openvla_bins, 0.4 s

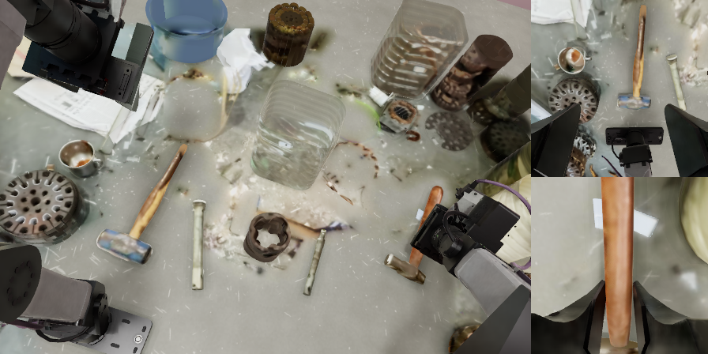R 349 140 768, 19 -10 98, 86 50 -11, 27. L -230 -122 497, 1 4 100, 95 31 -2, 87. Camera 709, 15 -46 -87

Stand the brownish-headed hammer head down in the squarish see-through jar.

122 123 124 131 119 109 0 128 128 128 128 128 128 255
